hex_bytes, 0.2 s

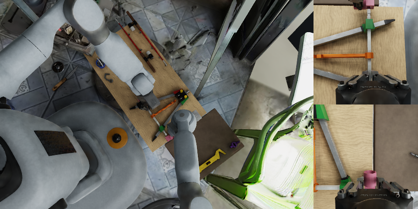R 81 1232 112, -9 99 -7, 57 -1 -82, 29. L -37 1232 240, 5 98 -17, -81 -6 -58, 7. Camera 1424, 0 98 21, 100 0 0

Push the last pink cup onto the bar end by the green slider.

8007D8803800800800FFF800800800800800800FFF
